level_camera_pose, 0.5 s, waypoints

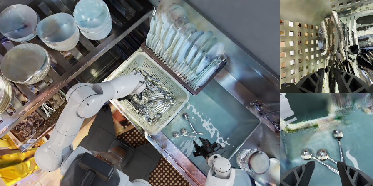R 356 1186 -44, -24 81 54, 92 0 40, 37. L -93 1159 222, -28 95 -10, 70 28 65, 15. Camera 1367, 0 98 21, 100 0 0
R589797239476581554592500540037 L477790306472595490570528565015

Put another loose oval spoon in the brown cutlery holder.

L476792305472595489571528565000
